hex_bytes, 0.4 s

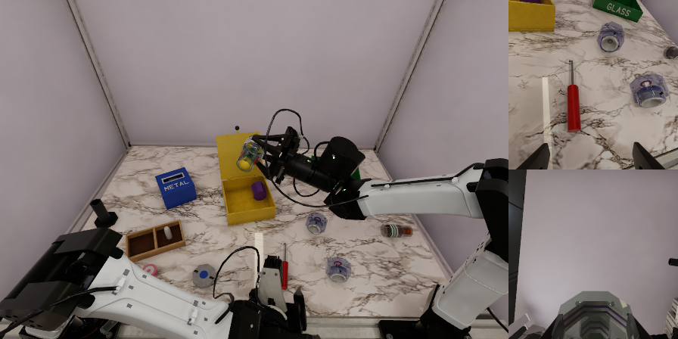R 9 317 453, -91 -22 34, -18 97 15, 50. L 81 556 234, 37 48 79, 92 -32 -23, 66. Camera 643, 1 65 76, 100 -2 0

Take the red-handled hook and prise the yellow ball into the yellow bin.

800800800800800800EB47598698989498149374B9
